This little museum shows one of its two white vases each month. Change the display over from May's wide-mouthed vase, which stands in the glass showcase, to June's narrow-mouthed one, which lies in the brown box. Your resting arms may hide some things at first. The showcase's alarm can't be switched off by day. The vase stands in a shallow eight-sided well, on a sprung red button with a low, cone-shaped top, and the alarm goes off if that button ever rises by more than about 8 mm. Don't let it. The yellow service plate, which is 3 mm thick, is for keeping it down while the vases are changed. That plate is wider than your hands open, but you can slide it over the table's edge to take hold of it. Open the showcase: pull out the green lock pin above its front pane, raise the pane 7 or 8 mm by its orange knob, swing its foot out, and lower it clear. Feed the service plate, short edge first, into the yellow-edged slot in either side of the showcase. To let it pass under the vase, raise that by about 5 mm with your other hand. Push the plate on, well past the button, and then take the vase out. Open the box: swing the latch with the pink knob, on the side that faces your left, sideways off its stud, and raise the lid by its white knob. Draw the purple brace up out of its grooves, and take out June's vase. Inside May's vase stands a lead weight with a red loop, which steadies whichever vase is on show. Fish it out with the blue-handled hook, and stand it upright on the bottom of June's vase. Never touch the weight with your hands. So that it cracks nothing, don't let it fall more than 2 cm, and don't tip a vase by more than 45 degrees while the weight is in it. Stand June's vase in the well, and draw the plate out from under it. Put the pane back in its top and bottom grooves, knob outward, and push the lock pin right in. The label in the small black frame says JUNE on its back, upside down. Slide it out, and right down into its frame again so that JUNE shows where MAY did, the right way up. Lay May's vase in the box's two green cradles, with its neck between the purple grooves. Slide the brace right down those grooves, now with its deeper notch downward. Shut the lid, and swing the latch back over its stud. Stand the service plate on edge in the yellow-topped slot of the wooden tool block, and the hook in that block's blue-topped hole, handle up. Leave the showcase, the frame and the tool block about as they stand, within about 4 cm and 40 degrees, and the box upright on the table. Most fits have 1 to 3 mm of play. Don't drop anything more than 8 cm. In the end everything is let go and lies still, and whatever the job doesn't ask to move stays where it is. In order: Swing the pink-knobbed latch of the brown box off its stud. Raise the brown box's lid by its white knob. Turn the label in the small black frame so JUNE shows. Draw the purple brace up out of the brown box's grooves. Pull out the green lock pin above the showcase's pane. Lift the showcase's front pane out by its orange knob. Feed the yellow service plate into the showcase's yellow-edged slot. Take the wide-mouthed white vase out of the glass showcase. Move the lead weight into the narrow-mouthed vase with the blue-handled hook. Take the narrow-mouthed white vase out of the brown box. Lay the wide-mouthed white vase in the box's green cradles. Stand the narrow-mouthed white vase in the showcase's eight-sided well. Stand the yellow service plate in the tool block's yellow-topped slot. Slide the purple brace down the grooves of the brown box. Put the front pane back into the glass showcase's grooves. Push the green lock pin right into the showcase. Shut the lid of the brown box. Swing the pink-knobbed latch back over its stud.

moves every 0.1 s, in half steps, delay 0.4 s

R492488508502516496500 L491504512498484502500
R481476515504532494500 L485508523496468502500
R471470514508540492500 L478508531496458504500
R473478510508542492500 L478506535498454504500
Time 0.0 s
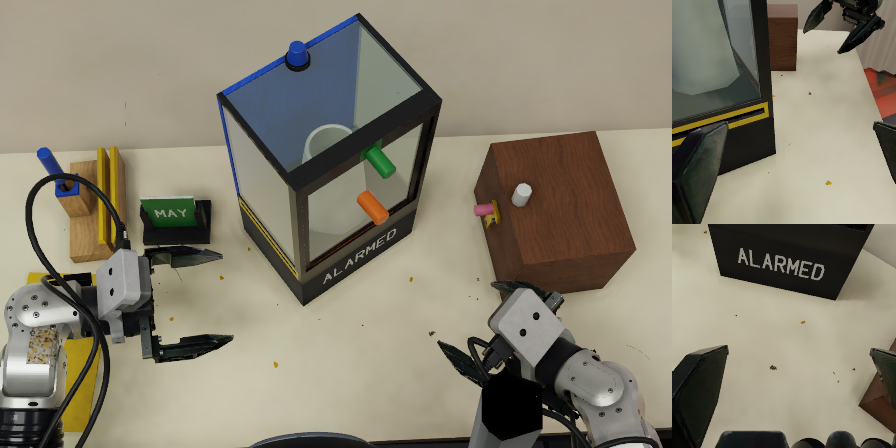C563 R540703322445552565569485571082e572683254 L477689323597516518518502402082e433688271

R476488505508540494500 L478506535498454504500
R478492505510540495500e485506543 L476506535498454504500
R474498500512536499460 L474506535498454504500
R470496502516534505460 L474508533498454504500
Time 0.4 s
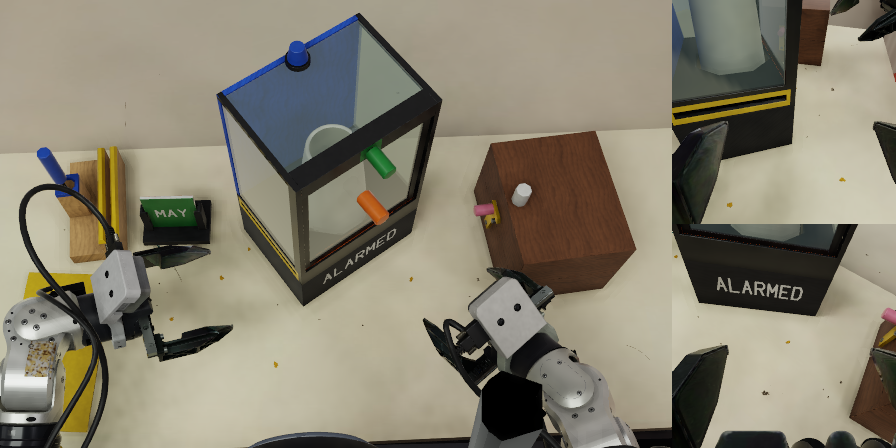C563 R536698326459549577581480556082e569687260 L474691327592519534535499406082e433689268

R474498504519534511460 L474508533498454506500
R477498509523534513460 L472508532496452506500
R487500513525536515469 L472510530496452506500
R495500518525534515485 L472512530496454506500
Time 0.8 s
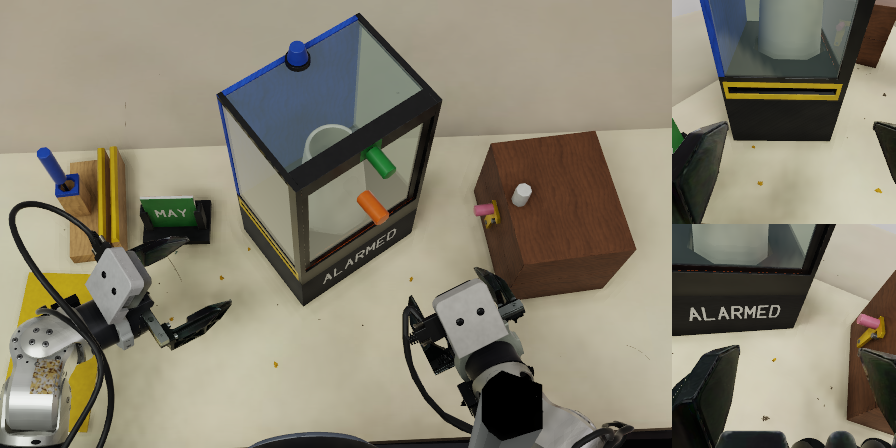C563 R532696327481543588591475532059e565690267 L471693334579521558560498420082e434692265

R503504520523534517500e477516485 L472512530496454506500
R507504522523532521500 L472512530496454506500
R509508523521530525500 L474510531496454506500
R513508525520530527500 L474510531496454508500
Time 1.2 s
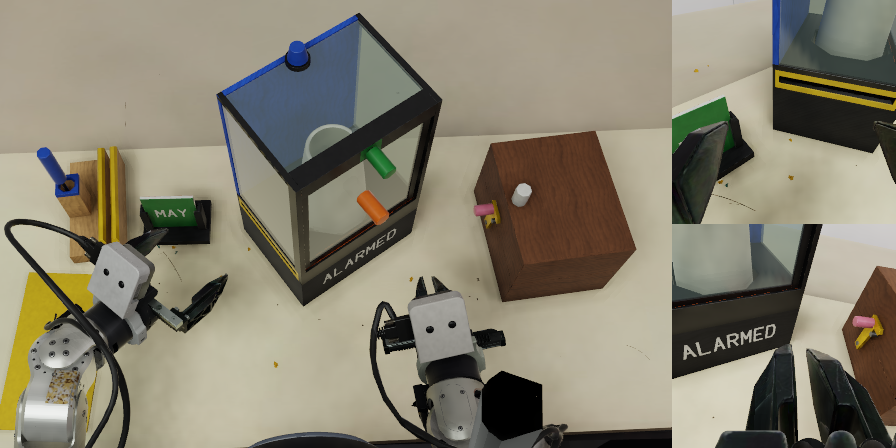C563 R527696329495532594597480512007e559695266 L468694339562524575578497437082e437694264

R518510527518530529500 L476512529496454508500
R522510529516530531500 L476512527496454508500
R526512532512528531500 L476512527496456508500
R530510534512528531500 L476512529494456506500
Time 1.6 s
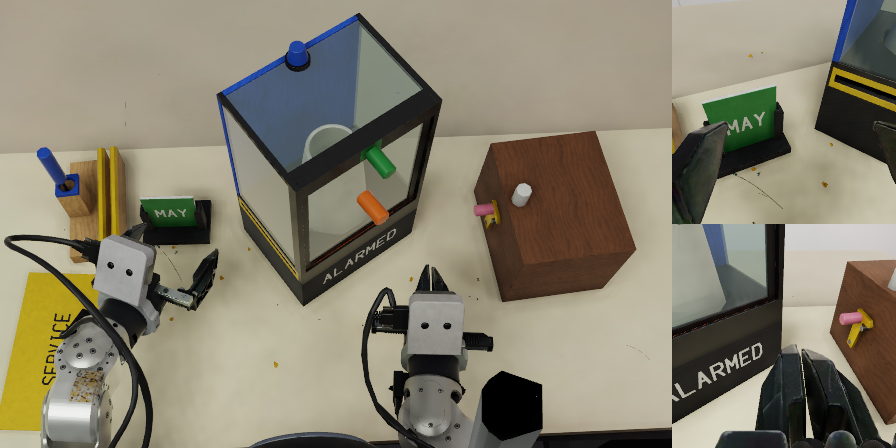C563 R528699334513521597599495488002e554698264 L462697346534528590594497465082e444698266

R534510536510528531500 L485510519496472506500
R534512538508528533500 L496506508498488506500
R536512540506526534500
R536516540504526536500 L506498500
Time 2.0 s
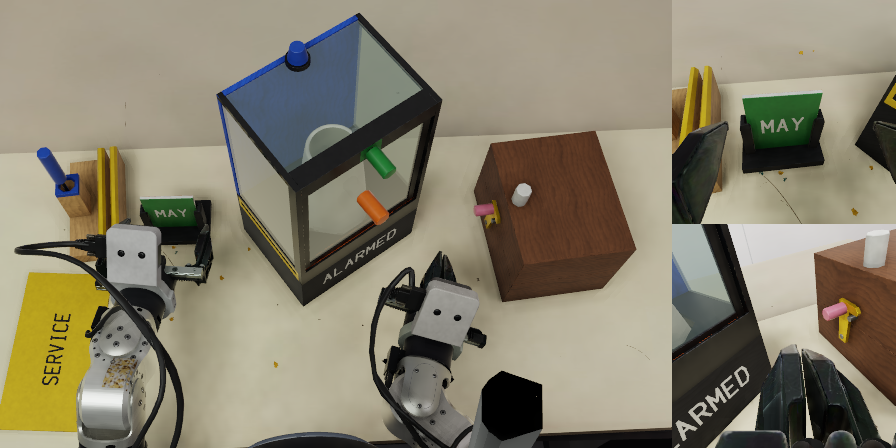C563 R531702340528518594594515470002e547700263 L458699352507531595600499493082e451700270

R538516544502522532500 L508498500
R537516548502520528500 L508498500
R521512549501510516500 L506498500
R503510546502504508500 L504498500
